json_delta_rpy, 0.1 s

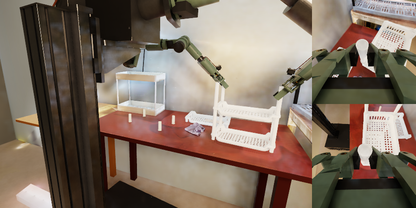R 339 -536 280, -4 60 -80, 100 7 0, 16. L 491 -285 285, 36 -61 -70, -86 -51 0, 16. Camera -568 -495 429, 82 51 -24, 53 -85 1

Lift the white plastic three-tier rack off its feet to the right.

{"right": {"position": {"x": -0.6, "y": -1.0, "z": -3.1}, "rotation": {"roll": -0.2, "pitch": 0.1, "yaw": 0.0}, "grip": 0.00}, "left": {"position": {"x": -0.6, "y": -1.4, "z": -3.7}, "grip": 0.00}}
